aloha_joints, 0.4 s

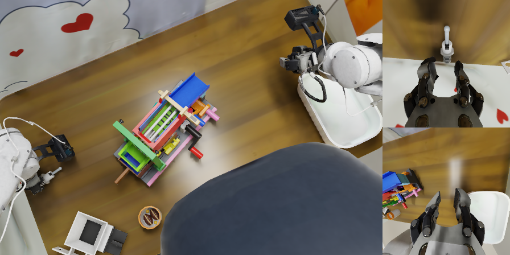R joints 72 -28 -97 -119 41 17 9, 406 -347 180, 52 16 -84, -5 -97 -22, 33. L joints 4 -44 24 -77 34 -39 -57, 419 382 48, -4 24 -97, -99 -16 0, 42. Camera 179 25 1030, 20 -9 -98, -42 -91 0
[0.073, -0.762, 0.411, -1.347, 0.596, -0.675, -0.996, 0.35, 1.256, -0.485, -1.688, -2.085, 0.717, 0.291, 0.156, 0.28]

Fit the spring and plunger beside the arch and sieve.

[0.103, -0.785, 0.423, -1.308, 0.618, -0.669, -0.967, 0.36, 1.256, -0.485, -1.688, -2.085, 0.717, 0.291, 0.156, 0.28]
